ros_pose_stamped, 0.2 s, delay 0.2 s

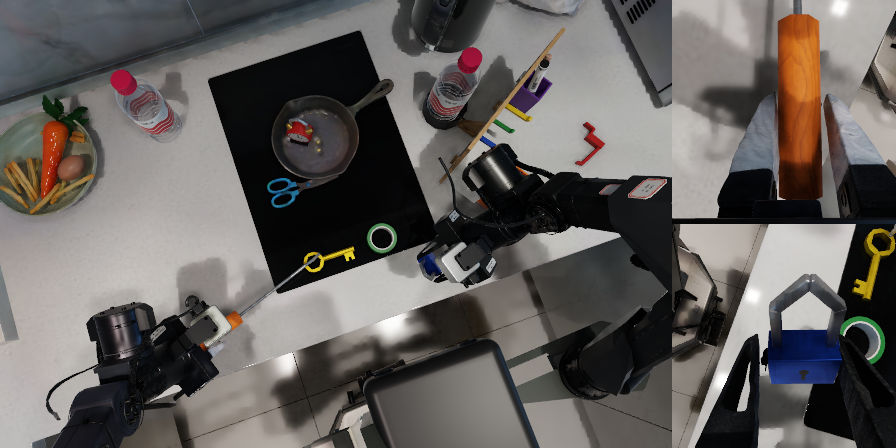R 231 -139 120, -10 74 -67, 96 24 11, 36. L 255 222 106, 12 -39 -91, -96 -29 0, 22. Camera 230 24 906, 15 -6 -99, -38 -93 0
right_pose: {position: {x: 0.2312, y: -0.1390, z: 0.1197}, orientation: {x: -0.544, y: -0.734, z: -0.289, w: 0.286}}
right_gripper: {position: 0.0360}
left_pose: {position: {x: 0.2554, y: 0.2223, z: 0.1065}, orientation: {x: 0.787, y: -0.581, z: 0.168, w: 0.125}}
left_gripper: {position: 0.0224}

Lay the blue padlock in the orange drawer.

right_pose: {position: {x: 0.2550, y: -0.2005, z: 0.1294}, orientation: {x: -0.547, y: -0.792, z: -0.219, w: 0.162}}
right_gripper: {position: 0.0000}
left_pose: {position: {x: 0.2555, y: 0.2221, z: 0.1065}, orientation: {x: 0.786, y: -0.581, z: 0.168, w: 0.125}}
left_gripper: {position: 0.0003}
